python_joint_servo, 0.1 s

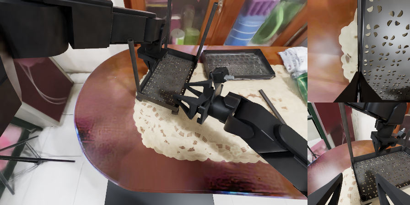R joints -6 36 37 -127 -39 -2 29, 443 -54 162, 61 75 -25, 76 -65 -10, 55. L joints 80 -7 -110 59 105 27 -73, 631 39 54, -14 7 -99, -41 -91 0, 2. Torso joints 120. Base. Camera 220 25 487, 50 1 -87, 1 -100 -1
right.servo_j([-0.097, 0.636, 0.638, -2.212, -0.677, -0.033, 0.509])
right.gripper.move(0.055)
left.servo_j([1.400, -0.115, -1.925, 1.030, 1.831, 0.464, -1.271])
left.gripper.move(0.002)
torso.move(0.120)
base.move(0.000, 0.000, 0.000)

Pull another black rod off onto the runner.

right.servo_j([-0.141, 0.528, 0.705, -2.146, -0.587, 0.027, 0.407])
right.gripper.move(0.056)
left.servo_j([1.404, -0.114, -1.923, 1.018, 1.833, 0.447, -1.282])
left.gripper.move(0.000)
